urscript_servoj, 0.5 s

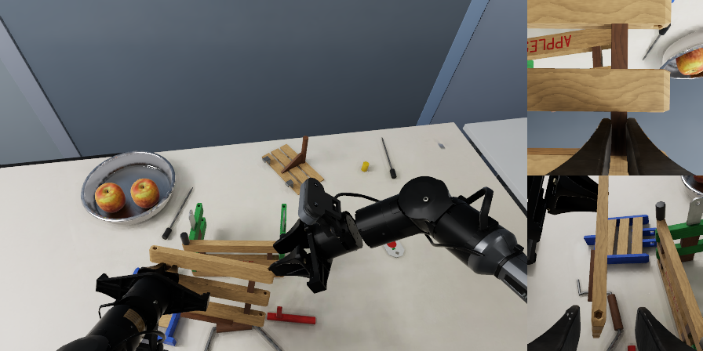R joints 22 83 -61 52 61 -70, 253 -42 244, 3 81 -59, 93 -23 -27, 37. L joints -45 66 -34 56 37 107, 265 139 206, 77 -14 -63, 25 96 9, 11. Camera 0 7 746, 65 -7 -76, -10 -99 0
servoj([0.3772, 1.4415, -1.0568, 0.9098, 1.0612, -1.2275]) # right
rq_move(160) # right
servoj([-0.7858, 1.1436, -0.5976, 0.9828, 0.6477, 1.8634]) # left
rq_move(227) # left

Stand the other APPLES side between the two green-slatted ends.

servoj([0.3836, 1.4419, -1.0411, 0.9298, 1.0699, -1.2318]) # right
rq_move(162) # right
servoj([-0.7842, 1.1435, -0.5976, 0.9850, 0.6456, 1.8592]) # left
rq_move(255) # left
